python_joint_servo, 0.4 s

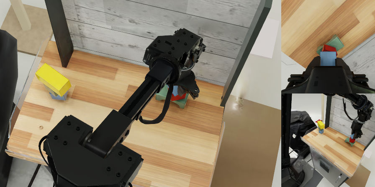R joints -18 22 2 1 65 -154, 357 -111 84, 4 -1 -100, 70 71 2, 28. Camera 6 -120 846, 38 9 -92, 23 -97 0
arm.servo_j([-0.308, 0.375, 0.034, 0.026, 1.127, -2.689])
arm.gripper.move(0.028)

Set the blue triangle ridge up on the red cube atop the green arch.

arm.servo_j([-0.306, 0.389, 0.033, 0.024, 1.142, -2.687])
arm.gripper.move(0.000)
